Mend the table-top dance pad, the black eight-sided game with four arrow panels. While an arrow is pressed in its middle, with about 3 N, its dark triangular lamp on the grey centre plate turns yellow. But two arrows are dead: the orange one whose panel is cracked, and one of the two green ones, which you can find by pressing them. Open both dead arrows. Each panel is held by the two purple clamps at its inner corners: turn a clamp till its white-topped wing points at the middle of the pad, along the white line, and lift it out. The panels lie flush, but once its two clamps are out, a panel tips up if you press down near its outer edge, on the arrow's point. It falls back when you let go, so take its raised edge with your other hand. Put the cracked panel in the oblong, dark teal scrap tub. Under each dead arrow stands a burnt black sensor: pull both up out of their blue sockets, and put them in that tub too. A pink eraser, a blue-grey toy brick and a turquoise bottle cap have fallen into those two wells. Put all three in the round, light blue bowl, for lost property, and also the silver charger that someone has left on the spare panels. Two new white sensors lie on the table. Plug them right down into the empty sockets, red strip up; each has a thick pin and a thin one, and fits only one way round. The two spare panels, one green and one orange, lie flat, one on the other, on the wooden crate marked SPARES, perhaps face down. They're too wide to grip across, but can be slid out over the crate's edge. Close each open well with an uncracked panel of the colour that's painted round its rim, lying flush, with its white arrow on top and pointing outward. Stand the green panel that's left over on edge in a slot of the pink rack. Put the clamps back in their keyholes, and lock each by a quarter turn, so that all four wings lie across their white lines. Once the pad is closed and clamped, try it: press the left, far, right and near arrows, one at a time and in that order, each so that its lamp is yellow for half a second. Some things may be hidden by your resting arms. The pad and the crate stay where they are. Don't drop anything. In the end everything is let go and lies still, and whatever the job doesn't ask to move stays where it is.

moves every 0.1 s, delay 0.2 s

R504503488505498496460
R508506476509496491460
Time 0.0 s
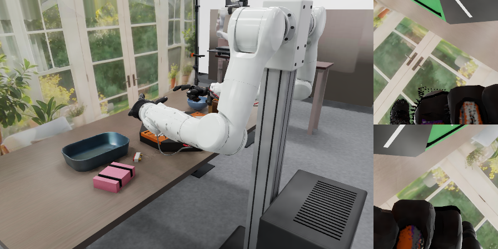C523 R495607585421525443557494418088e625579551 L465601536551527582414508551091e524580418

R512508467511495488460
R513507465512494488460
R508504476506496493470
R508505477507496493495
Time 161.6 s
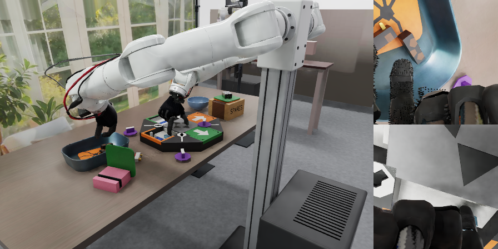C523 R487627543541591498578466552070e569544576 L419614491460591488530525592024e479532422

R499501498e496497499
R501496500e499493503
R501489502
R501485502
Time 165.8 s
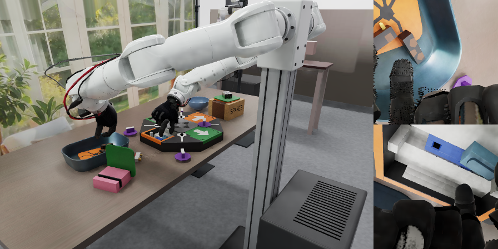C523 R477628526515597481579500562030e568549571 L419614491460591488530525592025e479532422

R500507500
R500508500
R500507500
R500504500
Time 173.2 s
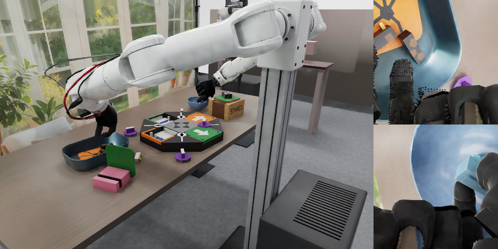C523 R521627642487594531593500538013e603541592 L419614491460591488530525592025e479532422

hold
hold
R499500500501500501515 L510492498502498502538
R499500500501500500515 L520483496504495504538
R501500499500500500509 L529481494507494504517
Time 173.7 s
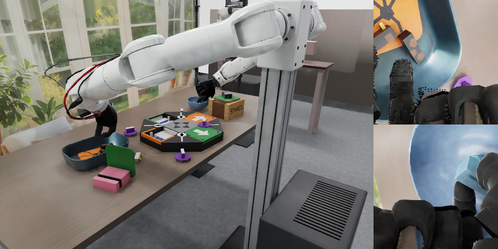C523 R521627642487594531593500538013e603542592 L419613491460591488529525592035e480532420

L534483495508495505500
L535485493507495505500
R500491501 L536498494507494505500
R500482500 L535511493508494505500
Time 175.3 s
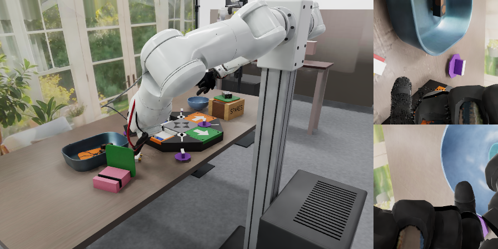C523 R521615641487594531593500538022e611534595 L451621485443582500502501600062e494528393

R500498502 L506508499500499500500
R500498502 L504507499
R499498502 L503504499
R499498502 L501502499
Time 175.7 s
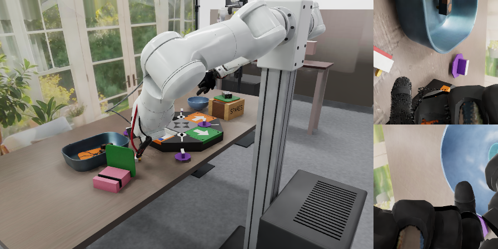C523 R521615641487594531593500538022e611534595 L453624484443582500500500600062e494529393

R499498501
R499498500
R499498500
R499498501
R500498502
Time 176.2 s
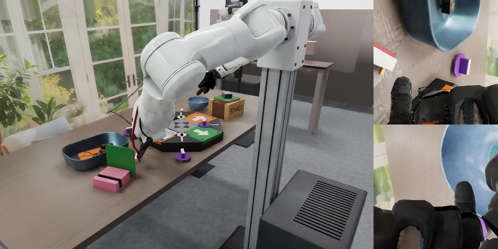C523 R521615641487594531593500538022e611534595 L453624484443582500500500600062e494530394

R500498502
R500498502
R500498502
R500498502
R500499501
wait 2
L497505508
L494509514501501501500
L494507513
L495507509
L496508507
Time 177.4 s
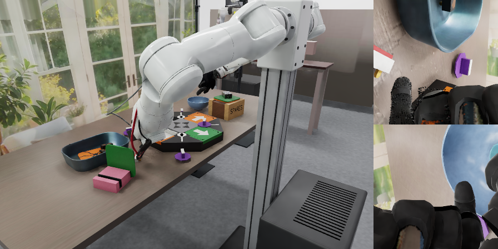C523 R521615641487594532593500538022e611534595 L452627487442582500501500600062e492532396

L497508506
L498507505
L499504504
L500504502
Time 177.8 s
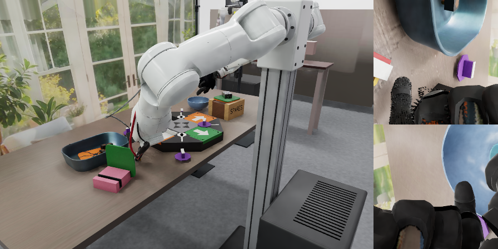C523 R521615641487594532593500538022e611534595 L450630490442581500501500600062e491535399

L501506500
L501508500
L501507500
L501503500
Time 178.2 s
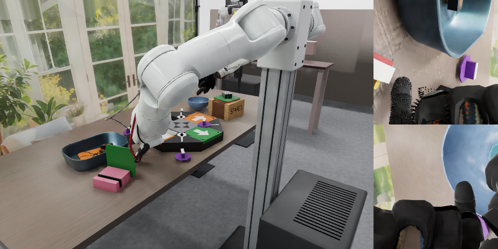C523 R521615641487594532593500538022e611534595 L450632491442581501501500600062e490537400

hold
hold
hold
L501500500500501499460
L501500500500501499460
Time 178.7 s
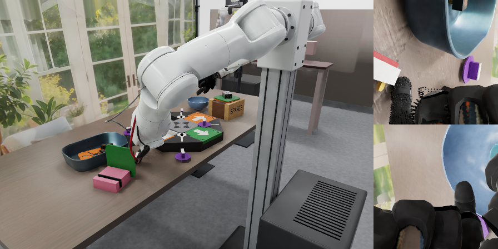C523 R521615641487594532593500538022e611534595 L450634490442581500500500600062e490538401

L499500499500500500460
L498500500500499500460
L498500500500499500460
hold
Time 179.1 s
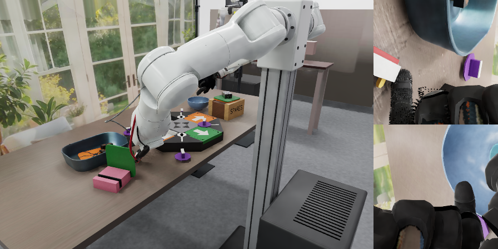C523 R521615641487594532593500538022e612534595 L451634491443582501502500600048e490537401

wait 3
R495496489497502497500 L500487501499500501490
R489493477495504495500 L501474502
R483488469494504496500 L506467513500501505490
R484488467494504495500 L511470521500502509490
R485487467493503494500 L517472526500503509490
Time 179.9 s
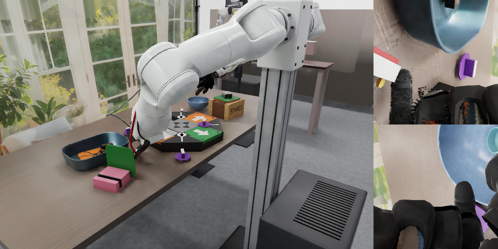C523 R518613636493596528594497533022e613533595 L451628491441581499501502600048e491535399

R489491479496501497500 L510483516500501505490
R488491480497502498500 L511483517500501506490
R487491472494504495500 L513480522499502510490
R483488465493503494500 L520476529500503510490
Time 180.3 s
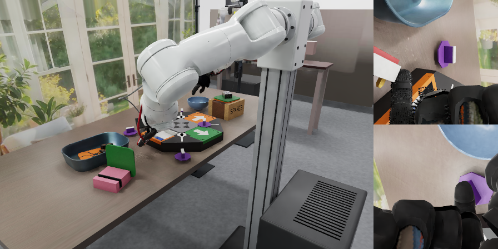C523 R514610625502598521596492528022e613531596 L455620498432574498502504600048e490534399

R487491477496502497500 L514484519500502506490
R486492476496502497500 L514484519499502506490
R486492472494504495500 L514481522498502509490
R481488464493503495500 L520477529500503509490
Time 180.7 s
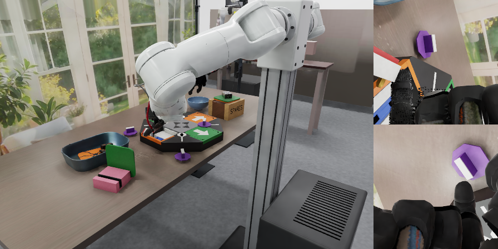C523 R510607615510599513596487523022e611531596 L460612506424564498503506600048e489536402

R487491476496501497500 L514485518500502506490
R487491476496501497500 L514486519499502507490
R487491472494504495500 L515484523498502510490
R482488465494503495500 L521481530499503510490
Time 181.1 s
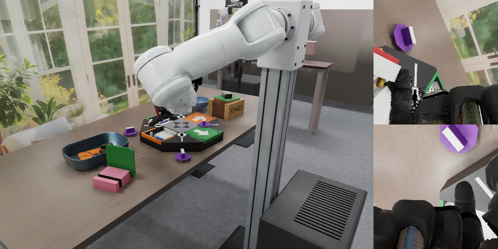C523 R505603604517598504597482519022e607531595 L465605514416555498504509600048e487539407

R487492477496501497500 L515488519500502506490e499513515
R486492476496501497500e486506497 L515491520500502507490e500515517
R486491472494504495500e482506496 L516491524498501510490
R482490464493504495500 L521490530498503511490
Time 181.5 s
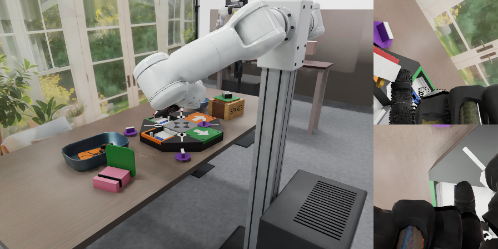C523 R500600594524597496596477515022e601532595 L470600523410543499504512599048e485544415

R488494476496502496500 L514494519499502507490
R487492476496502497500 L513497519499502507490
R486491472494504495500 L515497524498502510490
R483489466493503495500 L520498529498502511490
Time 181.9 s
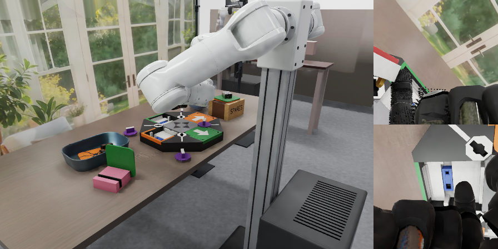C523 R496597583531594487595470512022e595533593 L476597532405530500504515599048e485550426

R487492479496502497500 L513499518499501507490
R490494484498501498500 L514502519499502507490
R491494483497503497500 L516503525498502511490
R489493480496502497500 L521505529497503511490
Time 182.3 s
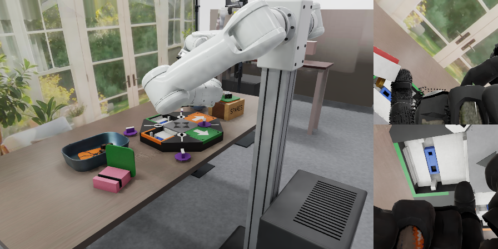C523 R492594573536591478593465510022e588533591 L482596542402517501504518598048e486555438

R493495489 L520506528497502512490
R496498496 L518506527498502512490
L517506524498502510490
L512504517498501507490
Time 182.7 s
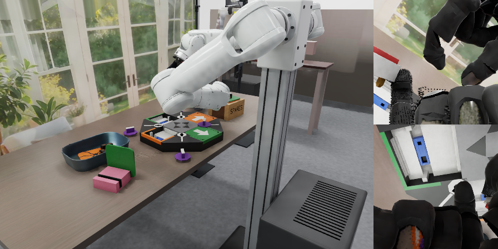C523 R489592568539589474592462509022e584533590 L489597553400500503503522597048e491559451

L510503513499501505490
L508503511499501505490
L507503510499501505490
L506502509499501504490
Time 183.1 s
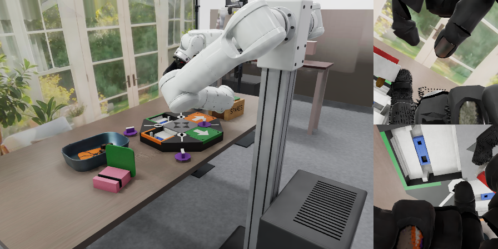C523 R489592568539589474592462509022e584533590 L493598560401490505502525597048e495562460

L505501507499501503490
L505501506500500503490
L504501506500500503490
L505502506499501502490
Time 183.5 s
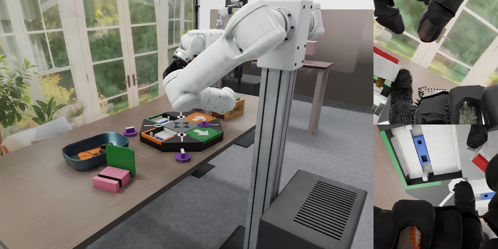C523 R489592568539589474592462509022e584533590 L495599563401485505501526597048e497562464

L504501505499501502490
L503501503
hold
hold
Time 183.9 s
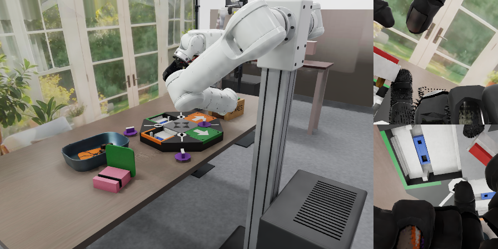C523 R489592568539589474592462509022e584533590 L497600565402482506501527596048e499563466

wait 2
R502507497
R504512494
R505513493
R505511496
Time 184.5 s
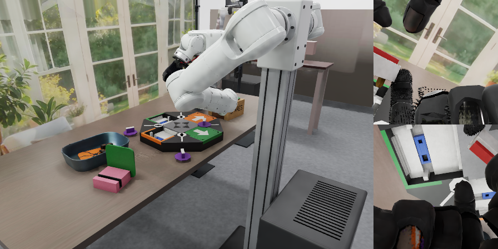C523 R489593567538589474592463509022e584533590 L497600566402481506501527596048e499563466

R505510497
R505510497
R505508498
R505507498
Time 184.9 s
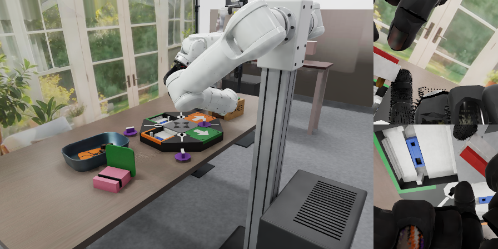C523 R490597565538589474592463509022e585535589 L497600566402481506501527596048e499563466

R505508498
R505509498
R504506499
R503503500
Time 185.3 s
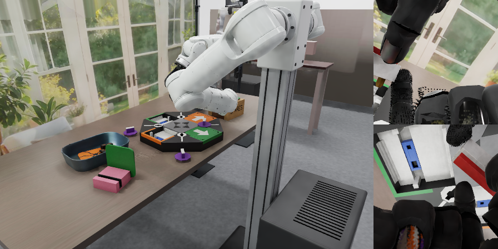C523 R491600565538589474592463509022e586536589 L497600566402481506501527596048e499563466

R502502500
R501502500
hold
hold
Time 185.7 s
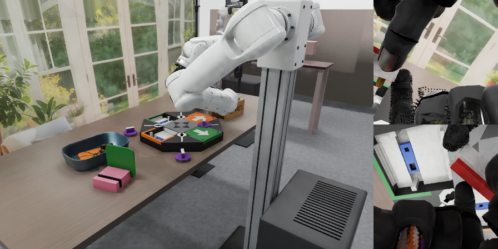C523 R492601564539589474592462509022e586536589 L497600566402481506501527596048e499563466

hold
R500500500500500499477
R500500500500500499477
R500500500500500500490
R500500500500500500491
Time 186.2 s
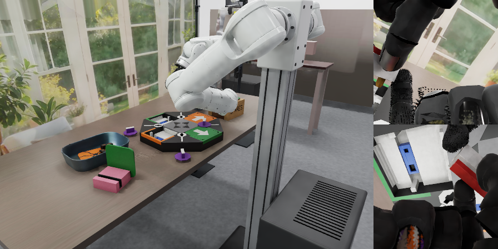C523 R492601565539588474592462509013e586537589 L497600566402482506501527596048e499563466

R500500500500500500491
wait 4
L499499500500500500517
L499499500500500500517
L500499500500500500512
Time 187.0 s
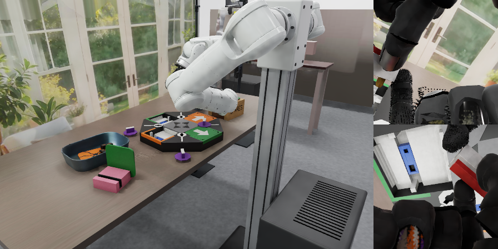C523 R492601565539588474592462509013e586537589 L497600566402482506501527596048e499563466

hold
hold
hold
hold
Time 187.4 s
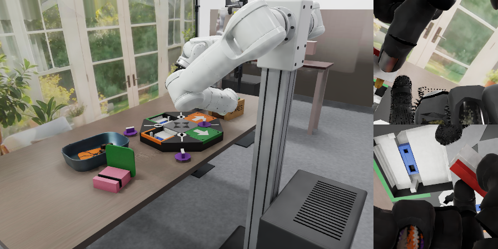C523 R492601565539588474592462509013e586537589 L497599566402482506501527596059e500563467

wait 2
L507508498
L515516495
L521521494
L521521494
L513513497
L506505499
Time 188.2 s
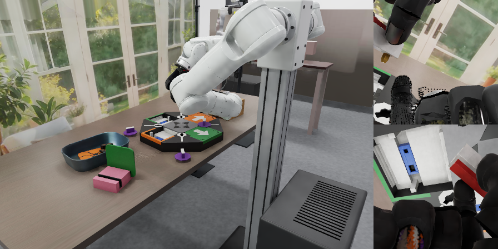C523 R492601565539588474592462509013e586537589 L502605564402481506501527596059e503566467

L492498492502498497500
L483496483503497493500
L476494477503495491500
L475492476503495490500
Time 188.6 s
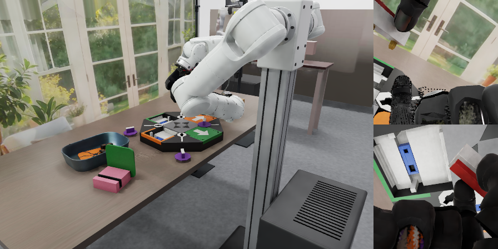C523 R492601565539588474592462509013e586537589 L502607561401485504500525597059e503567465

L474491476504495490500
L474492476504495490500
L474492477504495489500
L474492477504496489500
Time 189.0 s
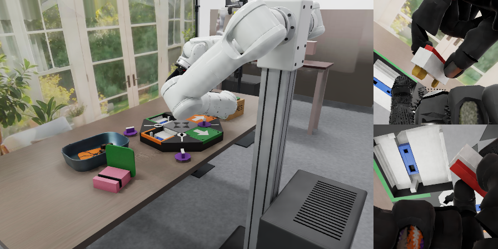C523 R492601564539588474592462509013e586537589 L492604551400499496496521598059e496565454

L484493486503497494500
L484494485502497494500
L479494480503496491500
L472492476504495491500
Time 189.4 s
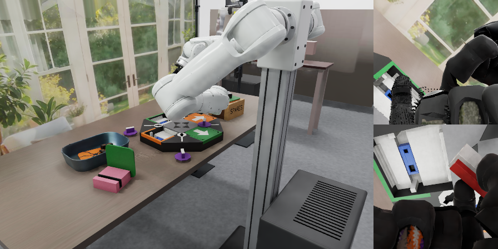C523 R492601564539588474592462509013e586537589 L483602543401512491493517598059e491561443

L484493486503497494500
R498503495501496502491 L484494485502497494500
R495506490501492505491 L480494480503496491500
R495509485501490506491 L472491476504495491500
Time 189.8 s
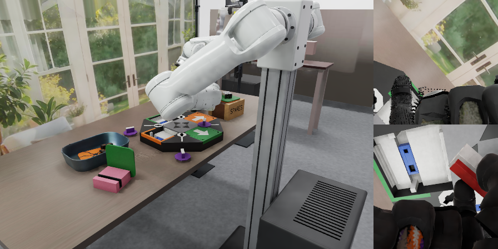C523 R492601565539589475592462509013e586537589 L475599535404524486489514598059e488557434

R498507489500494503491 L483493486503497495500
R498507489500494503491 L483493485502497495500
R495508488501491505491 L479494480503496491500
R495510485501490505491 L472490476504495490500
